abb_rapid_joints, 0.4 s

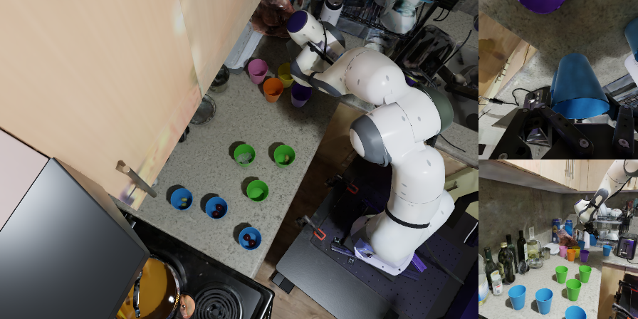R joints -13 26 -19 -108 -30 126 116, 470 -407 181, -32 -42 -85, 79 -61 1, 78. Camera 285 389 1424, 17 -22 -96, -79 -61 0
MoveAbsJ [-13.3,26.1,-19.1,-108.0,-30.2,125.5,115.7], vmax, fine, tool0;
g_MoveTo 78.0;

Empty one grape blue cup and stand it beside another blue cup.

MoveAbsJ [-19.8,38.7,-18.0,-90.2,-29.5,121.3,111.3], vmax, fine, tool0;
g_MoveTo 38.4;
